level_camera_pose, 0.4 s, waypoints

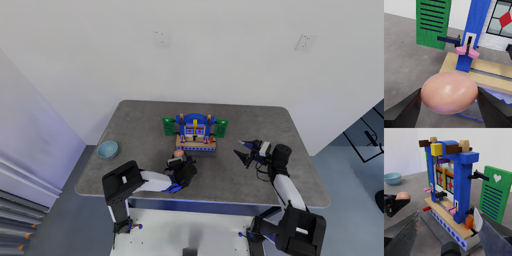R 233 647 419, -80 13 58, 59 4 80, 59. L -60 773 445, -15 27 95, 97 -16 20, 59. Camera 890, 1 77 64, 100 -1 0
R558662355420513558559504580059 L485693361485527595597484520059

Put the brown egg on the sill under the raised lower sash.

R558662355420513558559504580060 L502697372500512599600497500052
